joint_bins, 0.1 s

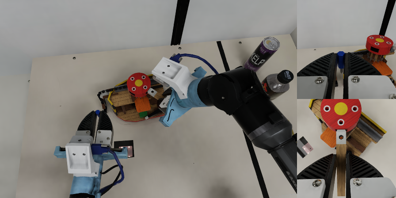R joints 19 85 -75 15 59 -34, 331 -107 194, 33 36 -87, 75 -67 1, 14. L joints -74 81 -33 -81 -64 48, 295 71 208, 97 -12 -19, -13 -99 0, 11. Camera 121 -39 710, 38 -4 -92, -11 -99 0

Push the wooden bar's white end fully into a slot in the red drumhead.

129 129 127 127 128 129 0 128 128 128 128 128 128 0
